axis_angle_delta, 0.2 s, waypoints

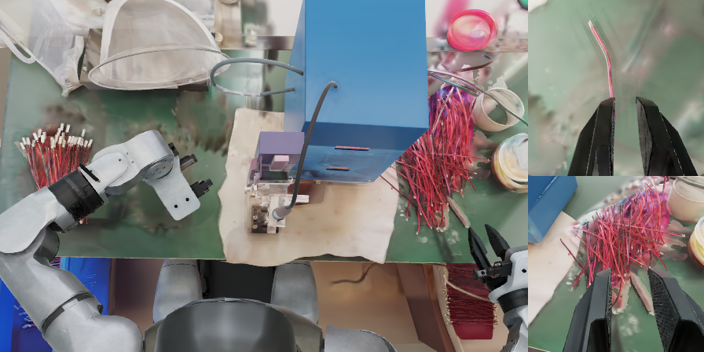R 147 -399 115, 87 16 -47, 17 -98 -1, 24. L 243 116 41, -7 -3 -100, -54 84 1, 13. Camera 148 -2 855, 12 -6 -99, -1 -100 6

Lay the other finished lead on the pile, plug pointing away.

right position: 0.0 0.0 0.0; rotation: 0.96 0.26 0.10 0.1
left position: 0.3 -1.1 0.4; rotation: -0.22 -0.21 0.95 2.3; gripper: 1.4
